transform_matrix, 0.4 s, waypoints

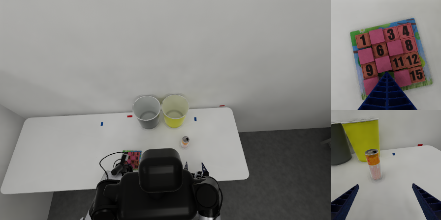R 187 -243 132, 98 -7 -19, -8 -99 -7, 103. L 230 229 21, 49 -14 -86, -28 -96 0, 0. Camera -32 -39 1346, 47 -2 -88, -6 -100 -1
right matrix: 0.188 -0.082 0.979 0.187 -0.083 -0.994 -0.068 -0.243 0.979 -0.069 -0.194 0.132; gripper: 0.103
left matrix: 0.825 -0.284 0.488 0.230 -0.247 -0.959 -0.141 0.229 0.508 -0.004 -0.862 0.021; gripper: 0.000

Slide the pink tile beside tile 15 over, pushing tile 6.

left matrix: 0.828 -0.283 0.484 0.223 -0.245 -0.959 -0.141 0.199 0.504 -0.002 -0.864 0.037
